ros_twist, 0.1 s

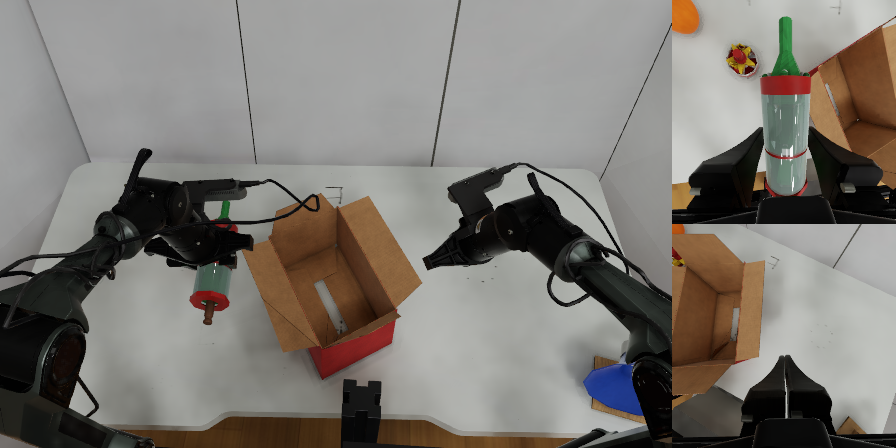R 316 -170 211, 41 21 -88, 46 -89 0, 0. L 304 216 189, 25 -13 -96, -3 -99 13, 56. Camera -235 9 980, 62 1 -79, 2 -100 0

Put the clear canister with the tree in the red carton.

right_twist: {linear: {x: 0.000, y: 0.000, z: 0.000}, angular: {x: 0.00, y: 0.00, z: 0.00}}
right_gripper: {position: 0.000}
left_twist: {linear: {x: 0.013, y: -0.125, z: 0.033}, angular: {x: -0.15, y: 0.04, z: 0.30}}
left_gripper: {position: 0.014}
